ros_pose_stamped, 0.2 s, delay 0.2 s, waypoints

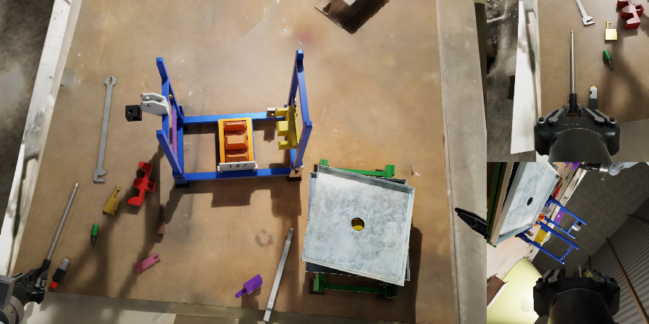R 385 -351 263, 44 89 5, -53 22 82, 27. L 226 546 15, 50 5 -87, -15 -98 -14, 16. Camera 156 56 1149, 32 3 -95, 8 -100 0
right_pose: {position: {x: 0.3853, y: -0.3512, z: 0.2630}, orientation: {x: -0.049, y: 0.687, z: 0.624, w: 0.368}}
right_gripper: {position: 0.0269}
left_pose: {position: {x: 0.2256, y: 0.5457, z: 0.0145}, orientation: {x: -0.962, y: 0.091, z: -0.254, w: 0.050}}
left_gripper: {position: 0.0162}

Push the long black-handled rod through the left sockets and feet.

right_pose: {position: {x: 0.3852, y: -0.3509, z: 0.2632}, orientation: {x: -0.049, y: 0.687, z: 0.624, w: 0.369}}
right_gripper: {position: 0.0268}
left_pose: {position: {x: 0.2255, y: 0.5476, z: 0.0146}, orientation: {x: -0.962, y: 0.087, z: -0.253, w: 0.052}}
left_gripper: {position: 0.0000}
